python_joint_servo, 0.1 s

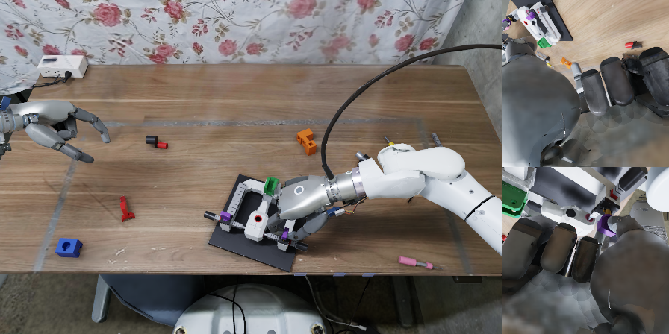R joints -32 -60 -40 -103 -27 57 30, 348 -78 106, -15 17 -97, -46 -89 -9, 7, tips -45 -145 235, -45 -160 233, -18 -133 140, 0 -134 138, 15 -145 126. L joints 45 69 5 -84 -23 -19 -59, 477 321 254, -37 -58 -73, 92 -14 -35, 58, tips -69 130 222, -70 200 222, -27 150 121, -12 153 121, 8 162 108. Camera 32 1 866, 55 -1 -84, -1 -100 0
right.servo_j([-0.553, -1.055, -0.702, -1.790, -0.474, 0.987, 0.517])
right.gripper.move(0.007)
right.move_thumb(-0.045, -0.145, 0.235)
right.move_index(-0.045, -0.160, 0.233)
right.move_middle(-0.018, -0.133, 0.140)
right.move_ring(0.000, -0.134, 0.138)
right.move_little(0.015, -0.145, 0.126)
left.servo_j([0.781, 1.198, 0.083, -1.459, -0.403, -0.330, -1.033])
left.gripper.move(0.058)
left.move_thumb(-0.069, 0.130, 0.222)
left.move_index(-0.070, 0.200, 0.222)
left.move_middle(-0.027, 0.150, 0.121)
left.move_ring(-0.012, 0.153, 0.121)
left.move_little(0.008, 0.162, 0.108)

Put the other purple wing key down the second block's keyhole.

right.servo_j([-0.557, -1.053, -0.699, -1.787, -0.483, 0.986, 0.510])
right.gripper.move(0.000)
left.gripper.move(0.060)
